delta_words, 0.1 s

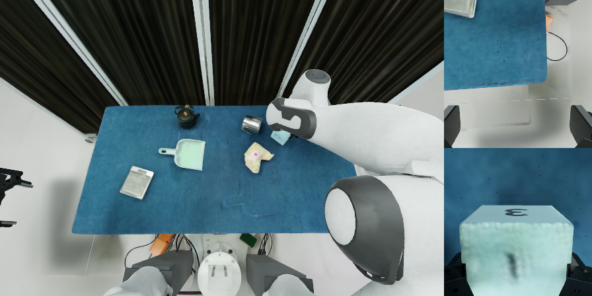R 274 764 406, 0 100 -1, 74 0 -67, 60. L -517 531 69, 0 100 0, -8 0 -100, 85. Camera 845, 1 92 39, 100 -1 0

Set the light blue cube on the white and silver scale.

R left 2 up 11 away 1 tipaway 0 close 40 L right 0 tipaway 0
